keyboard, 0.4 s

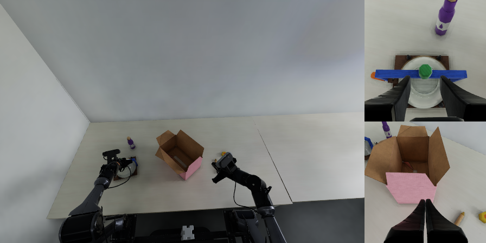R 182 731 309, -52 61 59, 75 -1 67, 0. L -363 847 371, -17 82 55, 96 1 27, 41. Camera 987, 1 77 64, 100 -2 0

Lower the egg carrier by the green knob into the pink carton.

L> a2 f11 w10 k1 x1
